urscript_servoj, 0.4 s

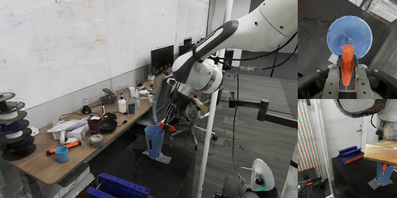R joints -9 -9 -14 -145 37 147 -88, 481 -154 157, 37 23 -90, 56 -83 2, 19. Camera 192 527 581, 45 -81 -37, -88 -48 0
servoj([-0.1572, -0.1520, -0.2505, -2.5329, 0.6424, 2.5741, -1.5433])
rq_move(199)

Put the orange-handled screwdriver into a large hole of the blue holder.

servoj([-0.1912, -0.2125, -0.1776, -2.3805, 0.2649, 2.3389, -1.1682])
rq_move(255)
